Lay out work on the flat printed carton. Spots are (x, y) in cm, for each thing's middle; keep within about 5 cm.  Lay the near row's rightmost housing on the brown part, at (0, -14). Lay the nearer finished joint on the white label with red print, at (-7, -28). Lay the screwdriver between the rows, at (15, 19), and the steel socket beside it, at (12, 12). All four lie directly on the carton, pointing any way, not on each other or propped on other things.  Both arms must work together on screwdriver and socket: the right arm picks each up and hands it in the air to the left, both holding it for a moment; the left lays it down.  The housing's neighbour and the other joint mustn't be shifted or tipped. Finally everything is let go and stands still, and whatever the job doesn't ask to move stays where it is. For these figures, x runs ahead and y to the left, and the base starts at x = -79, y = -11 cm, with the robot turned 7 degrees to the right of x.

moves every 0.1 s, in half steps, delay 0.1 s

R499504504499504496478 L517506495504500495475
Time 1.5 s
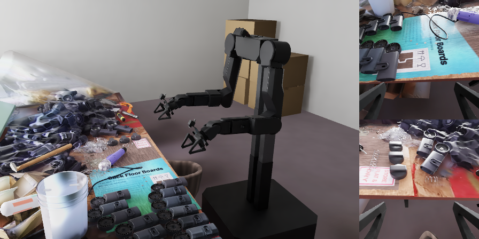C520 R464670734417551478468488594099e574650779 L508670606422552464466514593099e622649640

R499504510499506491478 L530508494507500492475
R495504515498512487489 L553510483508498488486
R490502516495516483500 L566512476510496484500
R489504513494520481500 L568512475510496484500
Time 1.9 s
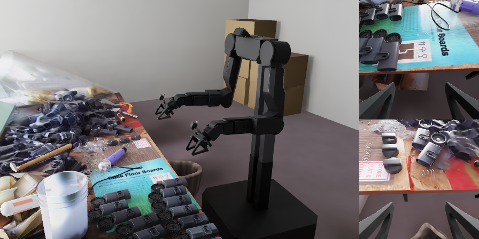C520 R465673738420558484473490596076e574650778 L515673605428560467466511593073e625649639

R491510518495522477500 L565508478510498484500
R491514520495522477500 L566508476508498484500
R490512522495522477500 L566508476509496486500
R490514524496522475500 L565510478510496484500
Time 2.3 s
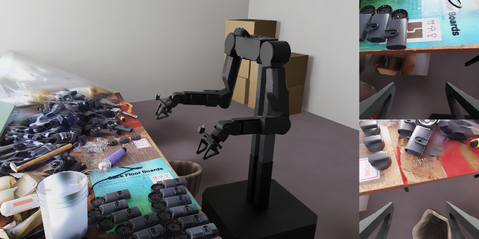C520 R464675742430571493488497599077e570651773 L527676601437572470464507593073e633648636

R488512521496520475500 L567512479510498484500
R490514522496522475500 L563510478510498484500
R490514522498522476500 L568512475508496484500
R492514516497520478500 L559508478509498486500
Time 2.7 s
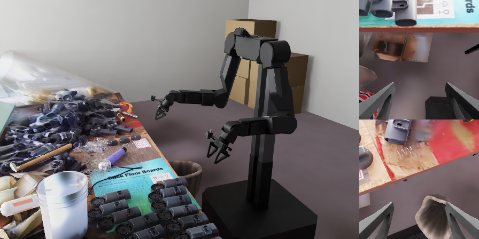C520 R463678748444583502503500600077e564649769 L540679597447581476463503593073e640646634

R493512514498516482500 L553508482508498488500
R493510513497512484500 L542504483503498491500
R495508507499508491500 L524502493
R493504508500506494500 L518502496504500495500
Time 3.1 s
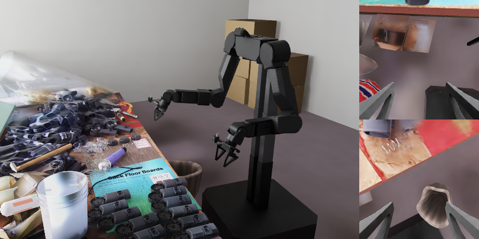C520 R463681751455589505514501599077e559648767 L549681594454586479461502592073e645644632

R497504508499506491500 L521502495504500495500
R493504508498508493500 L523500489501500496500
R491500507499506496500 L522504491502500494500
R495502507500506494500 L519504494
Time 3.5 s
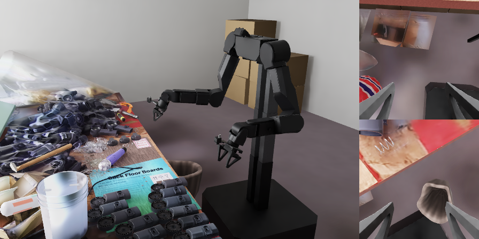C520 R462682752460592506518501598077e557647766 L553682593457588481460501592073e647643631

R495502509502506494500 L517502495503500497500
R493502508499506496500 L521504495504500495500
R494500506499504496500 L517504493
R496500505 L510502495
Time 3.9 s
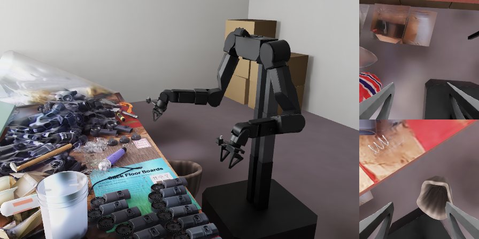C520 R462683753465593507522501598077e555647765 L555682593460590482460500592073e648642631

R495498502 L509502499
R497498503 L506502500
R496496505 L504502499
R497496503 L504502499
R497498501 L504500499
L504500499
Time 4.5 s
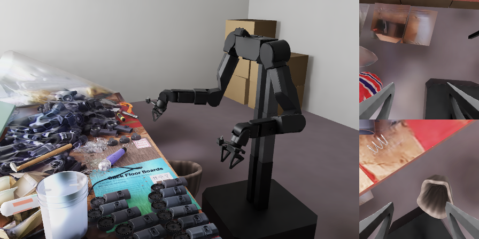C520 R462683753465594507522501598077e555646765 L556682592460590482460500592073e649642631

hold
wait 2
B505500501
B510500501
B515500500
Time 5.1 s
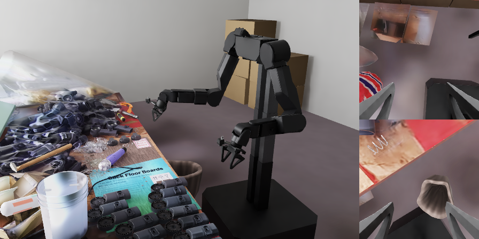C520 R462683753465594507522501598077e554646765 L556683592460590483460500592073e649642630

B519500500
B521500500
B521500500
B521500500
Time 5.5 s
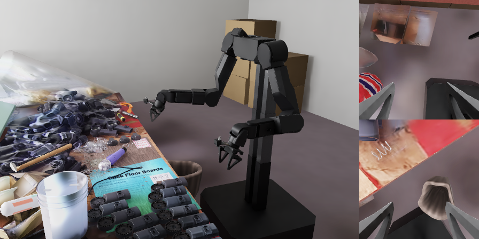C520 R458683752465594507522501598077e551646764 L553683591460590483460500592073e645642629

B521500500
B521500500
B521500500
B521500500
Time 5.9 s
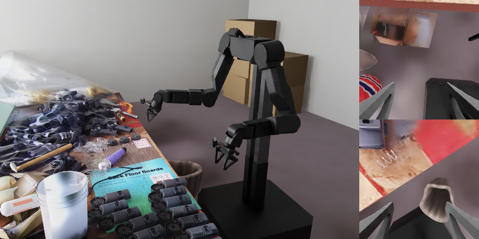C520 R453683750465594507522501598077e546646762 L548683589460590483460500592073e640642627

B521500500
B521500500
B521500500
B521500500
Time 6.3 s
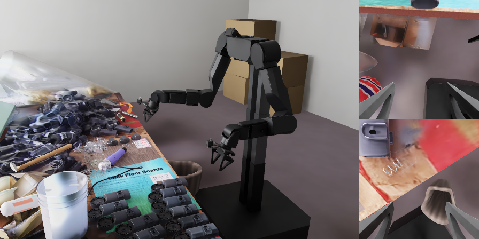C520 R448683748465594507522501598077e541646760 L543683588460590483460500592073e635642626

B521500500
B521500500
B521500500
B521500500
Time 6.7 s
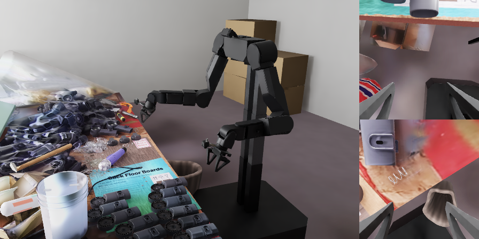C520 R444683747465594507522501598077e536646759 L538683586460590483460500592073e631642624

B521500500
B521500500
B521500500
B521500500
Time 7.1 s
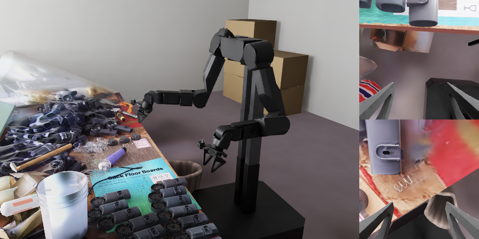C520 R439683745465594507522501598077e531646757 L533683584460590483460500592073e626642622

B521500500
B521500500
B521500500
B521500500
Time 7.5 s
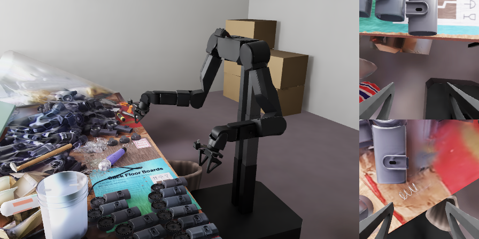C520 R434683743465594507522501598077e527646755 L528683582460590483460500592073e621642621

B521500500
B521500500
B521500500
B521500500
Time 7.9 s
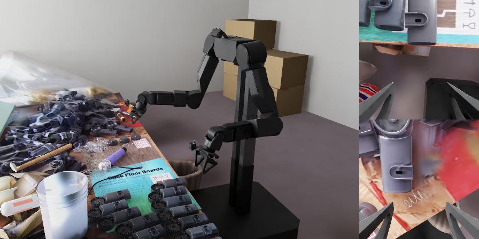C520 R429683742465594507522501598077e522646753 L524683581460590483460500592073e616642619

B521500500
B521500500
B521500500
B521500500
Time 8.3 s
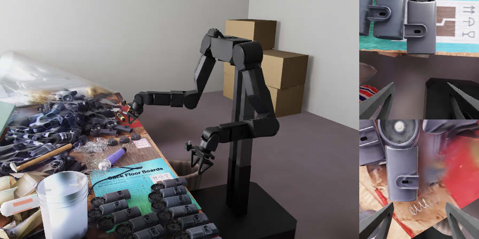C520 R424683740465594507522501598077e517646752 L519683579460590483460500592073e611642617

B521500500
B521500500
B521500500
B521500500
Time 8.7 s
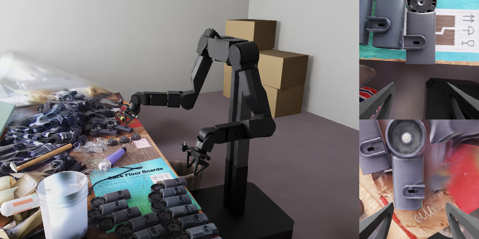C520 R419683738465594507522501598077e512646750 L514683577460590483460500592073e606642615

B521500500
B521500500
B521500500
B521500500
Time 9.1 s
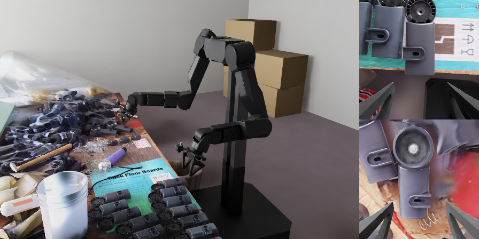C520 R414683736465594507522501598077e507646748 L509683576460590483460500592073e602642614

B521500500
B516500500
B511500500
B506500500
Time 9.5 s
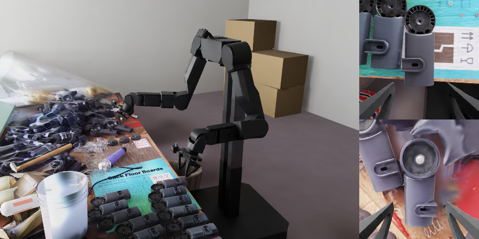C520 R410683735465594507522501598077e503646747 L505683574460590483460500592073e597642612

hold
hold
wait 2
R502506501 L502506501
R503510503500502500500 L501512503
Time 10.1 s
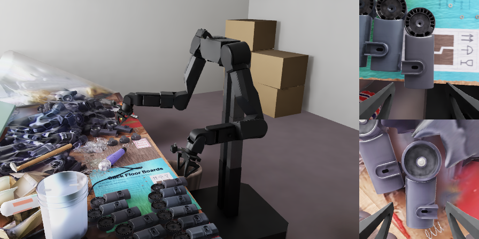C520 R409683735465594507522501598077e502646746 L504683574460590483460500592073e596642612

R506514502 L503512503
R506518502 L504518506
R506520502500502500500 L504524508
R508518501 L506524508504500495500
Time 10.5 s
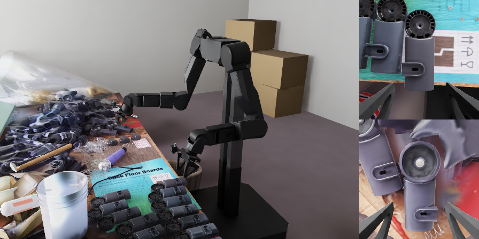C520 R409684735465593508523500597077e502646746 L503683573459589482460500592073e596642612

R510520497 L508524507
R510524495 L502524507
R512526496 L501522509
R512526496 L501522509
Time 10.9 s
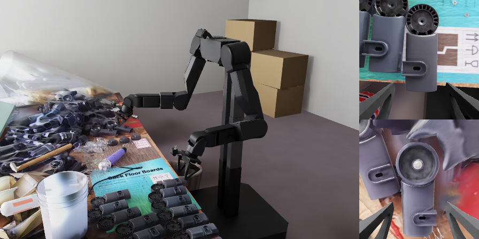C520 R408686736464593509524500597077e502646746 L504686573460590483460500592073e596642612

R510526495 L501522509
R513526494 L501522509
R511526493 L501524509
R511526493 L500524511
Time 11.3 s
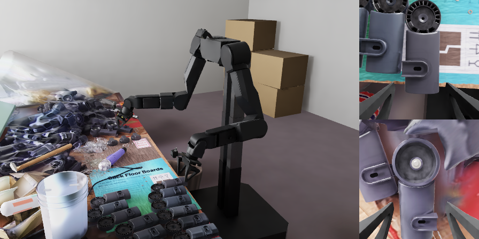C520 R408688737464593510524499597077e502646746 L504688572460590482460500592073e596642612

R513526492 L500524513
R512524491 L500524513
R511526493 L500526513
R510524495 L500524513
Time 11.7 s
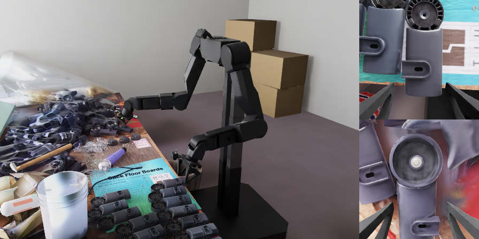C520 R408691736464593510524499597077e502646746 L505690572460590482460501592073e596642612

R510524495 L500524513
R510524495 L498524512
R510522495 L499524510
R510516495 L498518512
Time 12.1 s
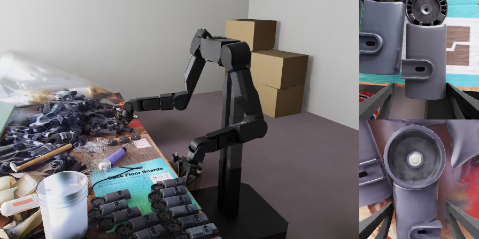C520 R409694737464593510524499597077e502646746 L505693572461590482460501592073e596642612

R508512494 L495512513
R508508494 L493508513
R508508494 L495508513
R508508494 L495508513
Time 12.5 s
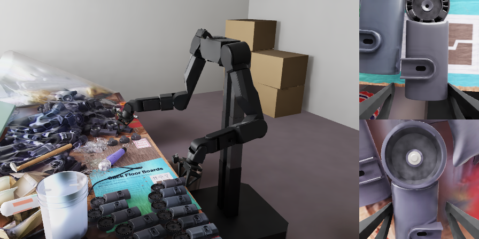C520 R409695737464593510524499597077e502647746 L505694572461590482460501592073e596642612

R508508494 L494506511
R508508496 L497502503
R506506496
R503502497
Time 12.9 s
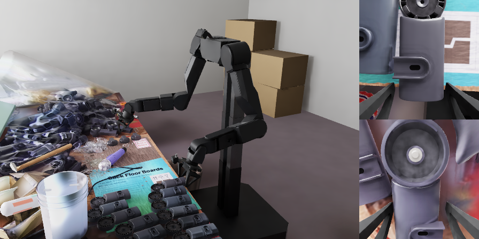C520 R409695736465593509524500597077e503647746 L505695574461591483460500592073e596642613

hold
hold
hold
hold
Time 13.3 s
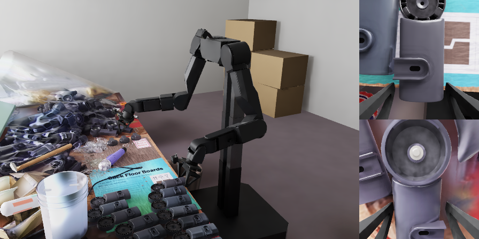C520 R410695736465593509524500597077e503647746 L505695573461591483460500592073e596643613

hold
R500500500500500500460 L500500500500500500460
R500500500500500500460 L500500500499500502460
R500500500500500500460 L500500500500500500460
R499500502500500500460 L502500501500500500460
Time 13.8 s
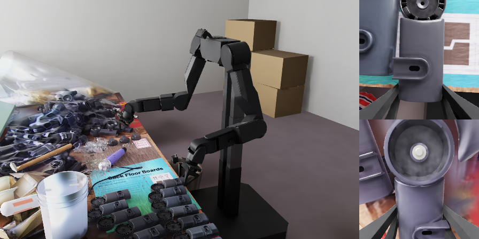C520 R410695736465593509524500597056e503647746 L505695573461590483460500592054e595643613

R499500502500500500460 L500500500500500500460
R499500502500500500460 L500500500500500500460
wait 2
R504480501 L499496504
R509462499 L497492508
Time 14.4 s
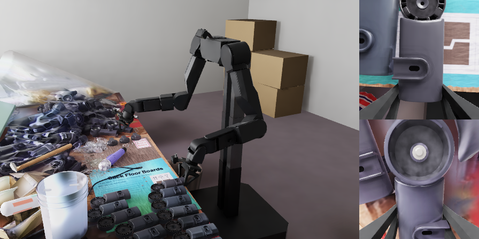C520 R410695736466594508524500597056e503647746 L505695573461591483460500592054e595643613

R509438499 L496484511
R504418495502500507490 L493476513
R502410484501494509490 L493468508
R505414479501488509490 L495464507
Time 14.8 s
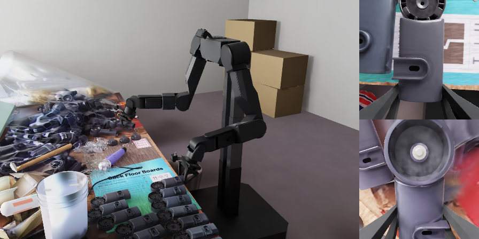C520 R414687736469595508525500597056e506648747 L504693575462591484460500592054e595643613

R514434473502476507490 L495460507
R517448470502466507490 L495460507
R519464471502462507490 L495460507
R515470480504462508490 L498460506
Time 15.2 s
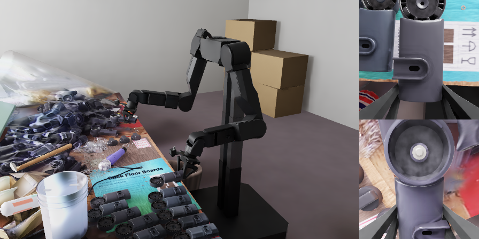C520 R419677729467594500506502600056e509649749 L503687577462591483461501592054e595643613

R515476480504462506490 L496458505
R515480476502460505490 L495458507
R516484474502460505490 L492460510
R516486478504462506490 L489460513
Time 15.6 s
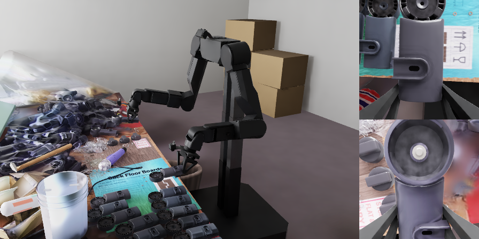C520 R423675722467594490478503597056e511649755 L503681578463591483461501592054e595643613

R519486477503460503490 L483464517498502506490
R519486475503460503490 L480466521498504506490e495498490
R517486476504462506490e482482551 L477472524e493498489
R518488472502460505490e478480552 L477478528499506502490
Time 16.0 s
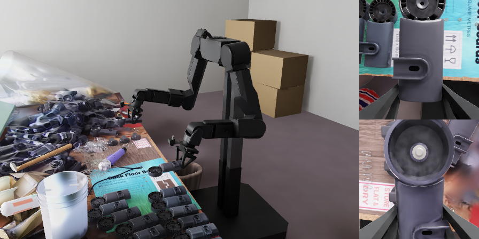C520 R428675716471594481452503588056e511648761 L501677582462591484460500592054e594643614

R521492478506458506490 L476480526497506503490
R520492473502460505490 L474482525497504503490
R524492468501460503490 L476488532
R521492471503460503490e465472539 L474490533501504504490e489502496
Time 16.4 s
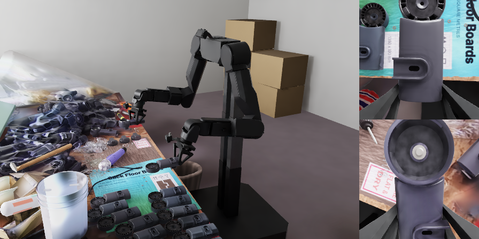C520 R434675710477594473429502570056e508645768 L498675586462591484463501593054e592644614

R520494473502460505490e458468542 L476490532501506504490e491498490
R514492477506458506490 L477490530499508504490
R514490471502460505490 L477486524
R516492465502460505490 L476488526
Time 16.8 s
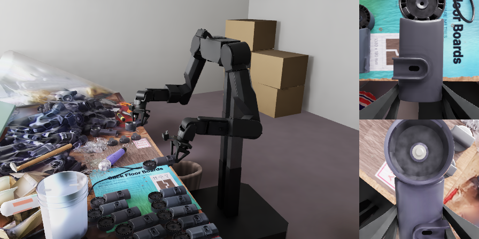C520 R440675703485593468411502546056e502640774 L495676592461591485465500594054e590645615

R518496472503462503490e449466518 L475490534499504502490
R516498474503462503490e442460520 L477492536e485502495
R513498481507460505490 L477488530499504504490e484498490
R518500472503460503490 L477488530499508504490
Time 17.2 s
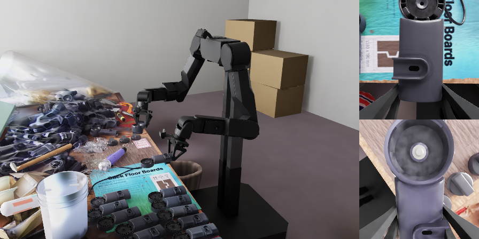C520 R446675696494593465402501519056e495636776 L491676599461591486466500594054e587646616

R520506467501460503490 L479488524499504504490
R519510469501462503490e451472489 L476488526
R514524471501466503490e455474484 L475490534501504503490
R514536479503466503490 L475490534501506503490e482502498
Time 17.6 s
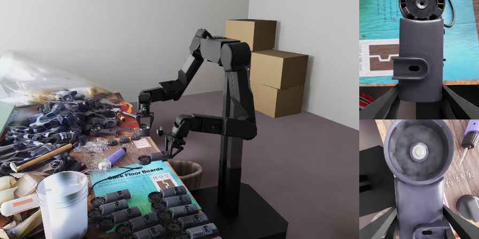C520 R453677688504593462400500491056e488633773 L488675603461591486468500595054e584647617

R499554496506484502490 L478492526e483500494
R497552497504494499490 L482492521
R498540493 L486494514497502501490
R496522494 L489494513
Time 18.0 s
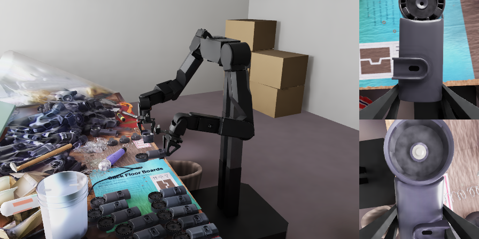C520 R454686687508593465402500480056e485632771 L485675608460591487469500595054e581647617

R495516496 L492496512
R495518496 L493496508e496496488
R497520497 L490496509e494496487
R498518495 L493494508499506502490
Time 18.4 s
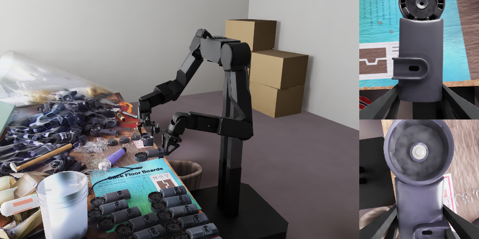C520 R454690687508593465402500480056e485632770 L483675611460591487469500595054e580648617

R498514495 L496494501
R498514495 L496496499
R497514497 L496496501
R497514497 L496496501
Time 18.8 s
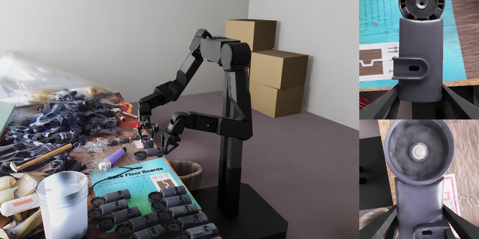C520 R454694687508593465402501480056e485633769 L483675612459591488471499596054e579648617

R497506497 L496496501
R498500495 L496496499e497494484
R498500495 L497494497e497494484
R498500495 L498494495
